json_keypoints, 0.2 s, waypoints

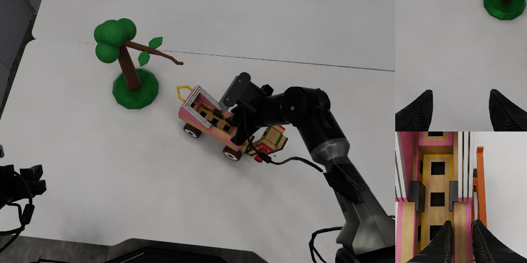R 398 -61 203, 19 48 -86, 92 -39 -1, 15. L 200 333 258, 57 7 -82, 13 -99 0, 49. Camera 108 -23 870, 34 5 -94, 15 -99 0
{"right": {"points": [375.3, -118.3, 305.6, 382.1, -54.0, 203.0, 414.4, -67.7, 202.5]}, "left": {"points": [131.8, 324.5, 356.5, 204.9, 299.4, 258.4, 195.7, 367.5, 258.3]}}

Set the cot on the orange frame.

{"right": {"points": [386.2, -123.4, 307.5, 400.2, -62.1, 204.8, 418.6, -69.9, 204.6]}, "left": {"points": [131.8, 324.5, 356.4, 204.9, 299.2, 258.4, 195.7, 367.7, 258.2]}}
